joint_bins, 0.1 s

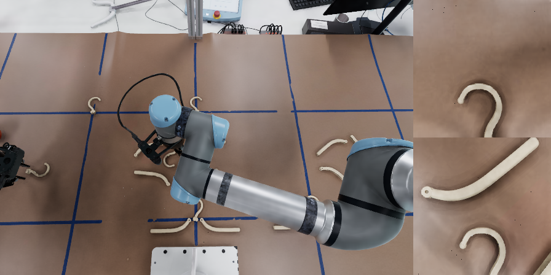R joints 26 -31 66 -83 107 -63, 442 59 19, 0 0 -100, 72 70 0, 39. L joints -45 -79 -99 -128 -120 41, 374 581 22, 0 1 -100, -99 11 0, 39. Camera 190 -22 798, 36 -3 -93, -3 -100 2

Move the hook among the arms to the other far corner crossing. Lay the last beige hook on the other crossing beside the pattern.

128 128 128 128 128 128 0 128 128 128 128 128 128 0
